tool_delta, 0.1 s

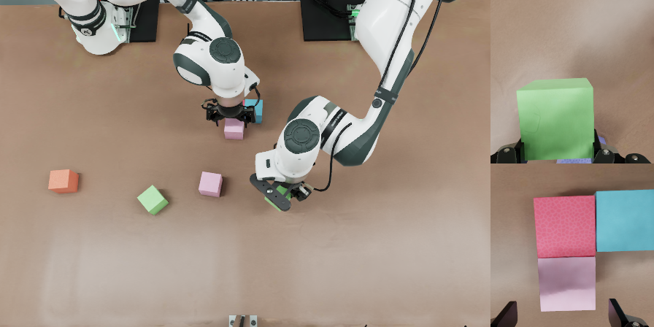R -54 955 466, 0 100 -3, 100 0 -7, 88. L 105 926 248, 0 100 -2, -72 2 69, 59. Camera 1034, -1 94 33, 100 1 0

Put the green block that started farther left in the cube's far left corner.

R452452476501504518501 L481526465497498512460
